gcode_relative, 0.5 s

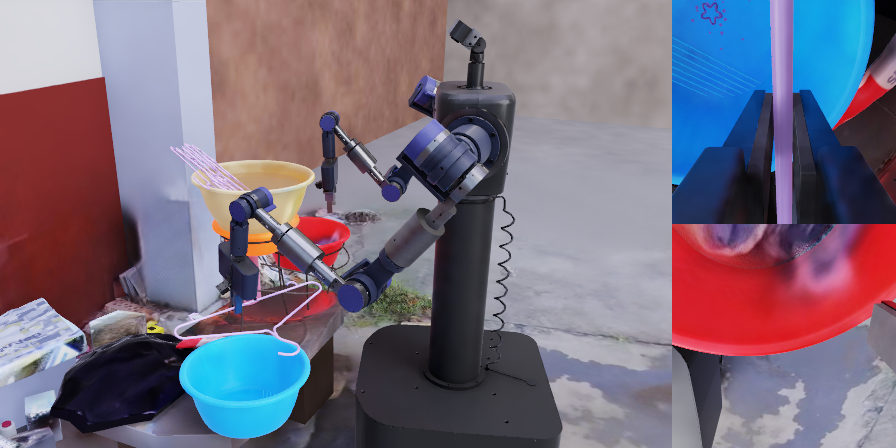R 401 -467 226, -4 0 -100, 4 -100 0, 90. L 554 253 164, 14 -19 -97, 68 -69 23, 7. Camera 77 1706 956, 13 -93 -34, -99 -14 0

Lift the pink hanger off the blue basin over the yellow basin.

T1 G91 G1 X0.1 Y-0.1 Z0.1
T2 G91 G1 X-7.3 Y-62.0 Z117.5 A-6.8 B-13.0 C-17.5 S0.0
